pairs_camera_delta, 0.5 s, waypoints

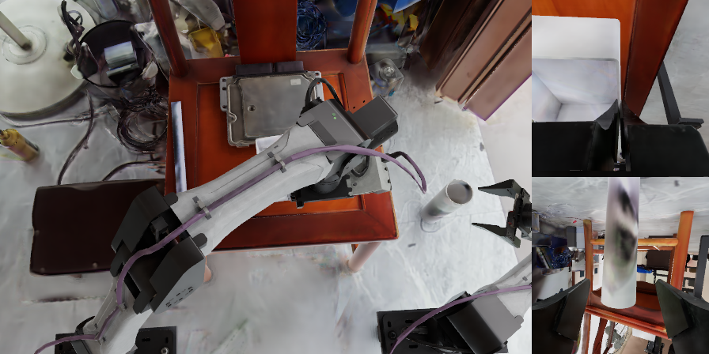R 524 74 1123, -66 -1 75, -30 92 -25, 87. L 50 28 784, 1 30 96, 12 95 -29, 2. Camera 1274, -2 -32 -95

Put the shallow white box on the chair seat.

R: position x=-7 y=-7 z=-5 rotation rx=-1.3 ry=-3.2 rz=+4.4 | L: position x=+2 y=+14 z=+42 rotation rx=-1.8 ry=-1.6 rz=+3.8 grip=-2
